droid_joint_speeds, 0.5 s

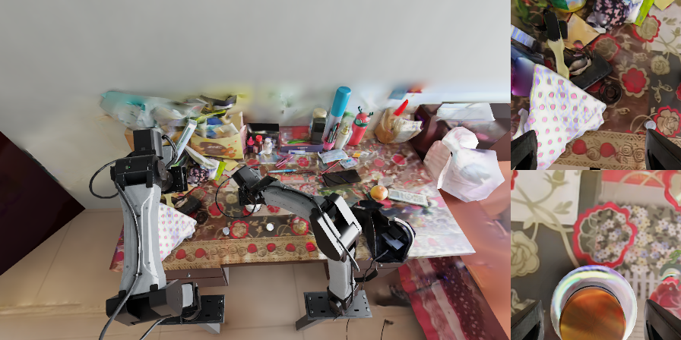R joints 42 112 83 -36 18 32, 378 33 85, 51 4 -86, 10 -99 1, 66. L joints 9 77 99 -83 0 0, 281 282 312, 48 7 -87, 15 -99 0, 71. Camera -125 56 887, 62 -4 -78, -3 -100 2

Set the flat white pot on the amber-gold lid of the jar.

[0.00, -0.28, 0.01, -0.19, -0.03, -0.04, 0.32, 0.00, 0.00, 0.00, 0.00, 0.00, 0.00, 0.28]
